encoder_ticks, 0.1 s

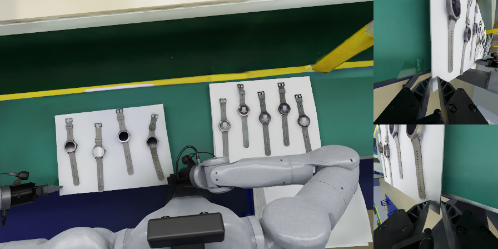R joints -57 -41 -7 -129 116 5 -41, 113 50 47, -4 60 -80, 7 -80 -60, 20. L joints 14 0 53 -62 -82 21 -73, 115 466 50, 4 -69 -72, 3 -72 69, 12. Camera 159 -9 990, 16 -2 -99, -10 -100 0
1399,1587,1971,582,3373,2110,1582,20,2212,2046,2655,1344,1116,2282,1213,12

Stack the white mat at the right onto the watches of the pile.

1422,1674,1984,551,3387,2152,1631,0,2164,2119,2593,1222,1175,2366,1273,0
